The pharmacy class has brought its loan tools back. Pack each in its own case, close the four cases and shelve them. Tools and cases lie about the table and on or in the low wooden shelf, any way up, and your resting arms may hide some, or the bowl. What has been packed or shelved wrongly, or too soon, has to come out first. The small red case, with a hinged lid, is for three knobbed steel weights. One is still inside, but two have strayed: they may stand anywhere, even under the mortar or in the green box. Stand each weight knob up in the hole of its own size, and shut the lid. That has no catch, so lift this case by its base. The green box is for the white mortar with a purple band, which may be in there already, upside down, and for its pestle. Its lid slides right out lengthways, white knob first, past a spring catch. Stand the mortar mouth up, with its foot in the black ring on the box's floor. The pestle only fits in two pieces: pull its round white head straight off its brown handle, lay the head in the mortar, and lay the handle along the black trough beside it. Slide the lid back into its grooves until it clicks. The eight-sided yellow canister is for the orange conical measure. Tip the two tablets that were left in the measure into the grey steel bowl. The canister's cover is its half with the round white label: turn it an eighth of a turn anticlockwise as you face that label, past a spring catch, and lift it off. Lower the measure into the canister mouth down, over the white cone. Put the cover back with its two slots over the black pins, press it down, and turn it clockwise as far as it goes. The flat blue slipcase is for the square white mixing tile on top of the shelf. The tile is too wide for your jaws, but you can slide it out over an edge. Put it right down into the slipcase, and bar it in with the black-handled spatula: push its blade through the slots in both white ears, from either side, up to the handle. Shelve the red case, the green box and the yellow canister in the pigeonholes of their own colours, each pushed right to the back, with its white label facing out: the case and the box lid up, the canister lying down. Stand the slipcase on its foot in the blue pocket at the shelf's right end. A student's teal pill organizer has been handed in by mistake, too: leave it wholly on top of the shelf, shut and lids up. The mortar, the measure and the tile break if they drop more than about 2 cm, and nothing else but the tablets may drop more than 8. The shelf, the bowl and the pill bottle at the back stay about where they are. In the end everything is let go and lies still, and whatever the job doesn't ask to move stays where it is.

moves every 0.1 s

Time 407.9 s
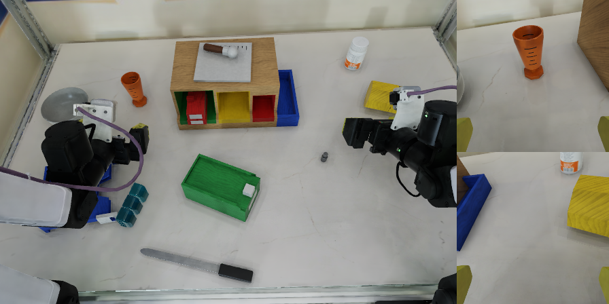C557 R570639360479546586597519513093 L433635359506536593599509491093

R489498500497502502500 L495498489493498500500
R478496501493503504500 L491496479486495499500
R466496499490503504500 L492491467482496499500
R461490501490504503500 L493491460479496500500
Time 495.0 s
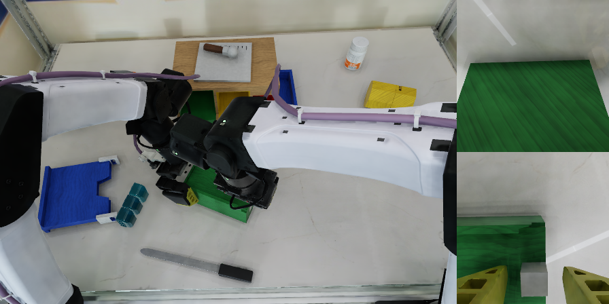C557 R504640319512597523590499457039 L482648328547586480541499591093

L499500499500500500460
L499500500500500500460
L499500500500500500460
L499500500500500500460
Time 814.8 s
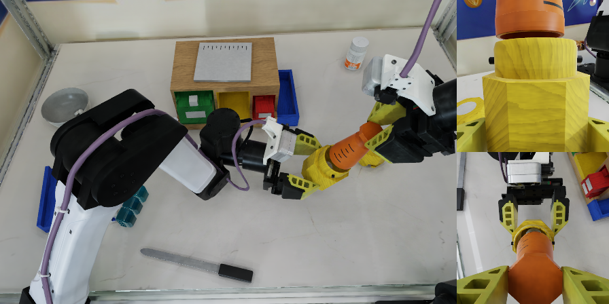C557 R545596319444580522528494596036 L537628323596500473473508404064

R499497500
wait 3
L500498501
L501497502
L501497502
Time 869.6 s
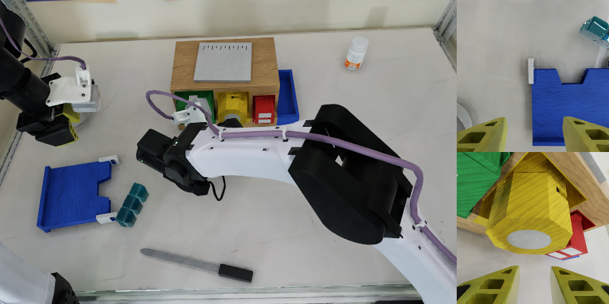C557 R497638357541539582571430499021 L421619342521598505519501402040

R498503511
R497505513499500502500
R498505515
R499507516
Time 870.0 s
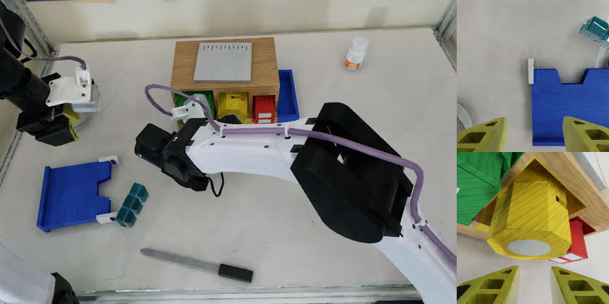C557 R496637359540541582572431500021 L421619342521598505519501402040

R500509516
R499510516
R499511514
R499512515
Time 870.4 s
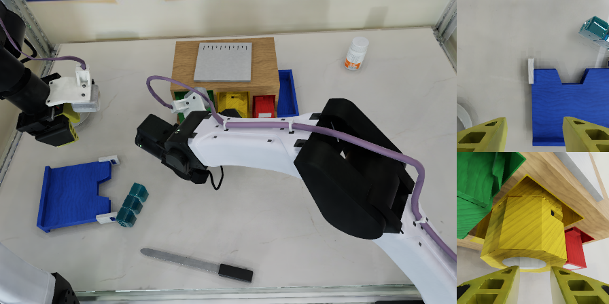C557 R496636361540541582573432499021 L421619342521598505519501402040

R500514515
R500514514
R500515515
R500516516
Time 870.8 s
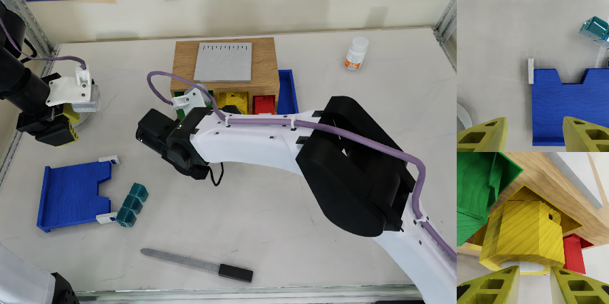C557 R496635363539541582573432500021 L421619342521598505519501402040

R500516516
R501516515
R501517513500500497500
R502518510501500496500
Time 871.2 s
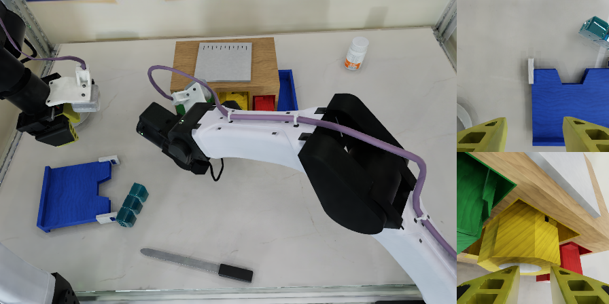C557 R496634365539541582573432500021 L421619342521598505519501402040

R502517509501500496500
R502517508501500496500
R503517508501501496500
R504518507501501497500
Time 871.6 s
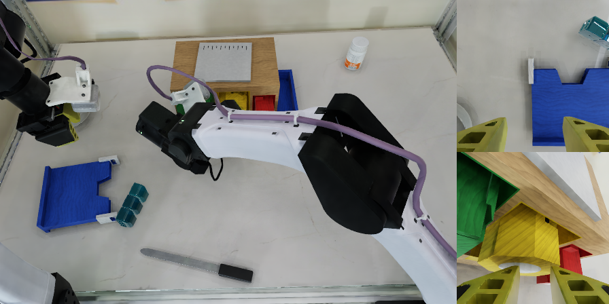C557 R496634365538541583573431501021 L421619342521598505519501402040

R504518507501501497500
R504518507501501497500
R504518507501501496500
R505518506501501496500
R504517506
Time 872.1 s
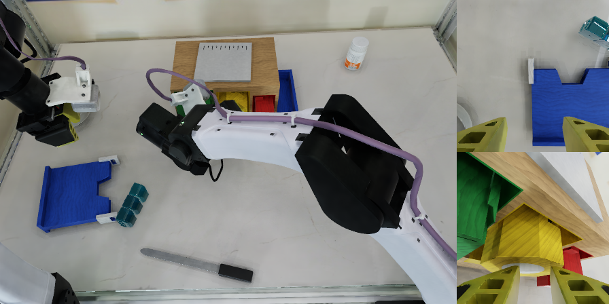C557 R496635366539539583571430500021 L421619342521598505519501402040

R503515505
R500500500500500500500
R500500500
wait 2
R502499489500500499500
